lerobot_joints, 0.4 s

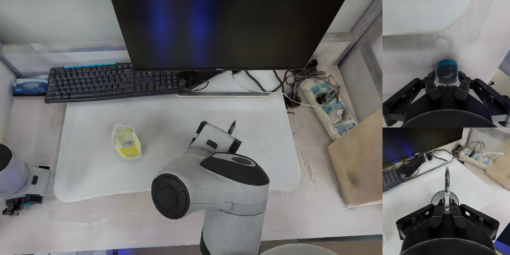R joints -44 -27 88 -157 -29 156 66, 375 -107 154, 47 -40 -79, -63 -77 1, 12. L joints 27 18 0 -151 85 162 -5, 345 470 24, 0 34 -94, -99 10 4, 64. Camera 149 2 803, 41 -5 -91, -11 -99 1
{"right_j1.pos": -43.6, "right_j2.pos": -26.6, "right_j3.pos": 87.6, "right_j4.pos": -156.6, "right_j5.pos": -29.1, "right_j6.pos": 156.5, "right_j7.pos": 65.9, "right_grip.pos": 14, "left_j1.pos": 26.5, "left_j2.pos": 18.3, "left_j3.pos": 0.3, "left_j4.pos": -150.6, "left_j5.pos": 85.1, "left_j6.pos": 162.4, "left_j7.pos": -5.3, "left_grip.pos": 75}

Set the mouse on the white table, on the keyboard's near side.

{"right_j1.pos": -49.4, "right_j2.pos": -28.0, "right_j3.pos": 92.9, "right_j4.pos": -155.6, "right_j5.pos": -29.9, "right_j6.pos": 158.9, "right_j7.pos": 67.2, "right_grip.pos": 0, "left_j1.pos": 26.7, "left_j2.pos": 13.0, "left_j3.pos": 0.1, "left_j4.pos": -153.5, "left_j5.pos": 78.4, "left_j6.pos": 162.1, "left_j7.pos": 2.1, "left_grip.pos": 23}
